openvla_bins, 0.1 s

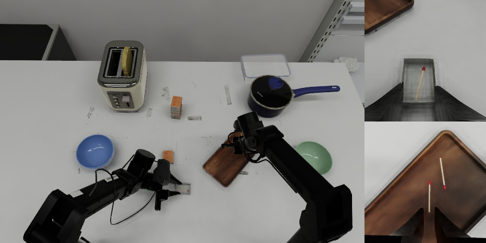R 221 95 947, -1 17 99, 100 -2 1, 11. L -16 234 890, 81 32 50, -2 86 -51, 33. Camera 902, 1 -50 -87

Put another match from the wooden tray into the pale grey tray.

128 129 133 128 128 128 32 128 128 128 128 128 128 93
